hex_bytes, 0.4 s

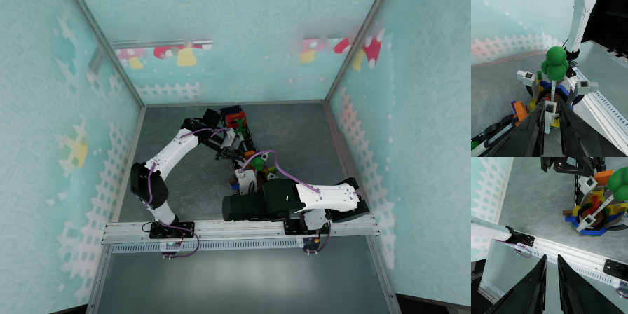R 1 638 193, -36 85 39, 92 26 29, 16. L 12 702 384, 85 42 -31, -34 -2 -94, 19. Camera 953, -1 88 48, 100 1 0

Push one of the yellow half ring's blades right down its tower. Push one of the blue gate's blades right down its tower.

8D4A127A581B926884F7180180780B8098087FECC6
